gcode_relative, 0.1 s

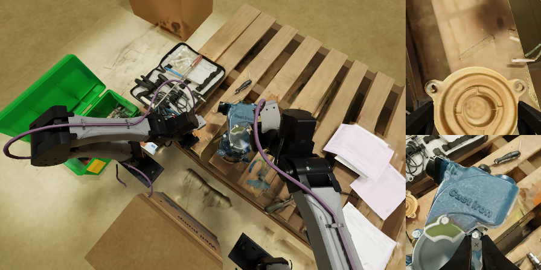R 323 -2 246, 43 56 -71, 80 -60 0, 8. L 221 196 54, 44 -12 -89, -28 -96 -1, 69. Camera 56 5 768, 26 20 -95, 61 -79 0

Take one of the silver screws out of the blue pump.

T1 G91 G1 X11.5 Y8.3 Z3.0 A0.0 B0.0 C-0.5 S0.0
T2 G91 G1 X-0.3 Y-0.1 Z0.4 A0.1 B0.0 C-2.8 S59.2
